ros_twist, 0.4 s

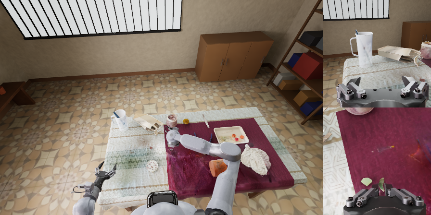R 581 -129 46, 30 -10 -95, -30 -96 0, 13. L 413 334 198, 92 -24 -30, -25 -97 2, 90. Camera -44 1 1193, 68 -4 -73, -9 -100 -2

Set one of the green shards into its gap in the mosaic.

right_twist: {linear: {x: -0.163, y: 0.169, z: 0.010}, angular: {x: 0.01, y: 0.00, z: -0.23}}
right_gripper: {position: 0.010}
left_twist: {linear: {x: 0.000, y: 0.000, z: 0.000}, angular: {x: 0.00, y: 0.00, z: 0.00}}
left_gripper: {position: 0.090}
